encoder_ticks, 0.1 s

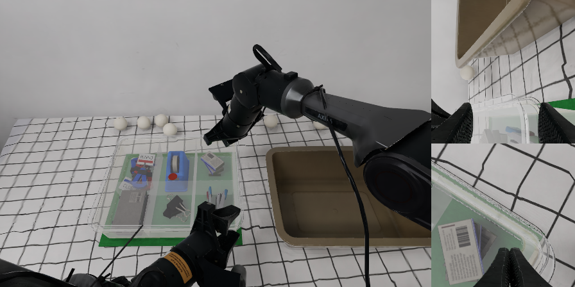R joints 34 130 -112 -2 52 2, 460 4 86, 32 20 -93, 54 -84 0, 0. L joints -63 100 -22 -26 -53 80, 239 1 99, 71 -59 -38, -46 3 -89, 42. Camera 13 18 546, 69 2 -73, 0 -100 -3
2439,3531,777,2028,2641,2065,0,1332,3185,1798,1756,1440,2957,42

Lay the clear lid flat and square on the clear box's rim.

2438,3537,773,2032,2648,2061,0,1293,3184,1814,1707,1422,2950,42
